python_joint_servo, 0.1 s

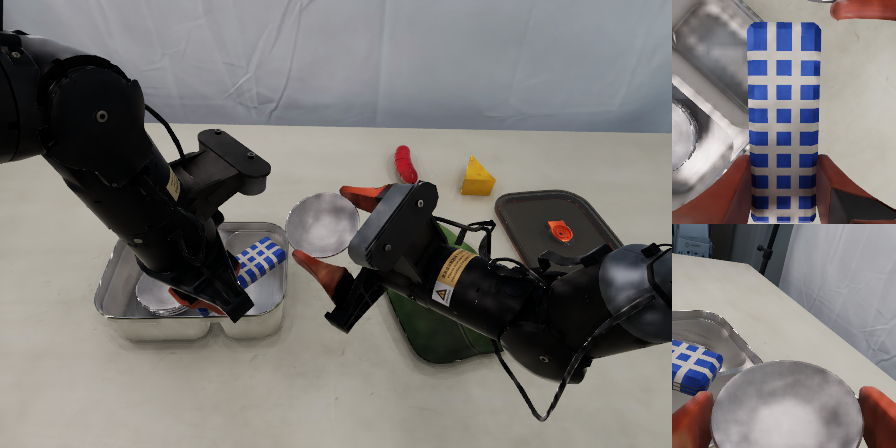R joints 35 104 -31 -19 -60 -10, 318 -4 157, 63 76 -18, 77 -56 32, 77. L joints -37 87 -60 -4 55 12, 251 104 142, 16 -16 -97, -71 -71 0, 33. Camera -7 -6 485, 71 -1 -70, 1 -100 2
right.servo_j([0.602, 1.814, -0.533, -0.336, -1.049, -0.172])
right.gripper.move(0.077)
left.servo_j([-0.640, 1.522, -1.043, -0.073, 0.955, 0.216])
left.gripper.move(0.033)

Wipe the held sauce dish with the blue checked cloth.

right.servo_j([0.562, 1.809, -0.509, -0.371, -1.035, -0.139])
right.gripper.move(0.065)
left.servo_j([-0.624, 1.425, -0.952, -0.095, 0.950, 0.250])
left.gripper.move(0.020)
